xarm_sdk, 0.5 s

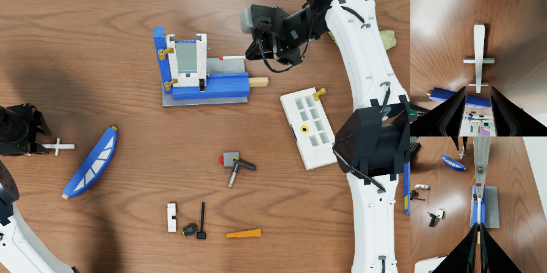R 479 -57 162, -4 70 -71, 100 6 0, 4. L 337 384 34, 0 -34 -94, 100 0 0, 38. Camera 34 36 901, 34 0 -94, 0 -100 0
right.set_servo_cartesian([479.0, -56.8, 162.3, 179.8, -44.7, 93.5])
right.set_gripper_position(34)
left.set_servo_cartesian([336.5, 384.2, 34.5, 179.9, 20.0, 90.2])
left.set_gripper_position(352)

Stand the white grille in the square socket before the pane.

right.set_servo_cartesian([479.1, -56.8, 162.6, 179.8, -44.7, 93.5])
right.set_gripper_position(0)
left.set_servo_cartesian([336.3, 381.8, 19.7, 180.2, 19.8, 90.1])
left.set_gripper_position(346)
